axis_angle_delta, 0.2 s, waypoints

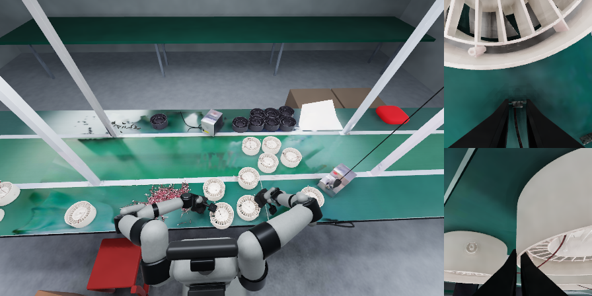R 386 -279 69, 38 32 -87, -67 74 -3, 3. L 333 51 22, -12 -16 -98, -91 41 4, 17. Camera -103 -40 1174, 63 -3 -78, -3 -100 1

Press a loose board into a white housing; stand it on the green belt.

right position: 0.0 0.0 0.0; gripper: 0.0
left position: 0.4 0.5 0.0; rotation: -0.52 0.44 -0.73 8.4; gripper: 0.0
